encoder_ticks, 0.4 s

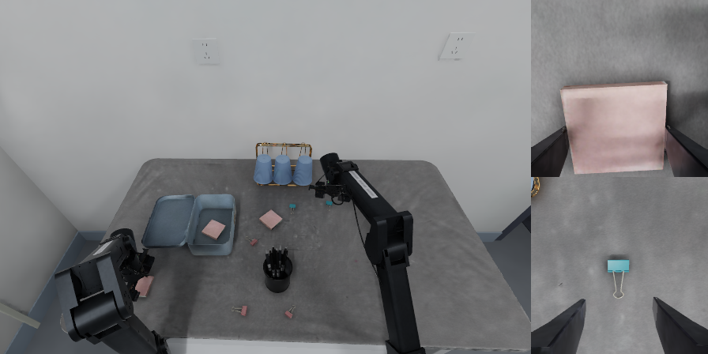R joints 14 135 127 -59 11 23, 541 -197 84, 38 -9 -92, -19 -98 2, 49. L joints 30 90 49 -44 -5 -56, 221 441 12, 0 11 -99, 100 -8 -1, 67. Camera -121 15 854, 71 4 -71, 3 -100 -2
2208,3583,3487,1381,2170,2314,49,2387,3069,2604,1546,1994,1412,67

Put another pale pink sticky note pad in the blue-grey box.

2208,3583,3487,1381,2170,2314,50,2379,3033,2658,1455,1988,1411,26
